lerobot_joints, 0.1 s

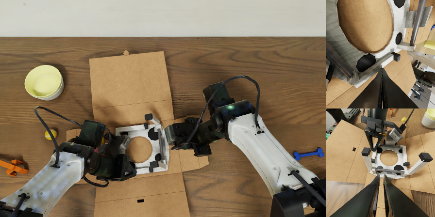R joints 17 111 78 -53 -47 -87, 320 -28 105, -16 71 -68, 97 23 1, 9. L joints -12 100 49 -35 40 -8, 254 94 32, -6 -63 -77, -4 -77 63, 0. Camera 151 3 818, 37 0 -93, 1 -100 0
{"right_j1.pos": 16.6, "right_j2.pos": 110.7, "right_j3.pos": 78.4, "right_j4.pos": -52.9, "right_j5.pos": -46.7, "right_j6.pos": -86.7, "right_grip.pos": 10, "left_j1.pos": -11.7, "left_j2.pos": 99.9, "left_j3.pos": 49.1, "left_j4.pos": -34.7, "left_j5.pos": 39.8, "left_j6.pos": -8.4, "left_grip.pos": 0}

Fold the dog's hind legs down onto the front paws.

{"right_j1.pos": 18.8, "right_j2.pos": 109.2, "right_j3.pos": 76.3, "right_j4.pos": -53.7, "right_j5.pos": -41.8, "right_j6.pos": -88.1, "right_grip.pos": 9, "left_j1.pos": -11.9, "left_j2.pos": 100.0, "left_j3.pos": 49.4, "left_j4.pos": -35.6, "left_j5.pos": 36.4, "left_j6.pos": -8.2, "left_grip.pos": 0}
